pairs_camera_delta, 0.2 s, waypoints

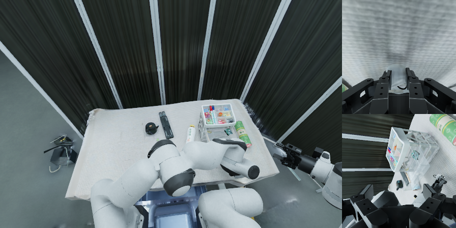R 535 185 801, -62 -33 72, 30 74 60, 85. L 379 290 1083, -7 2 100, -99 12 -7, 22. Camera 1078, -3 -63 -77

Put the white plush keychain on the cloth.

R: position x=-1 y=+0 z=-1 rotation rx=+0.0 ry=-0.1 rz=-0.1 | L: position x=+6 y=-6 z=+22 rotation rx=+0.5 ry=+0.3 rz=-0.6 grip=-22
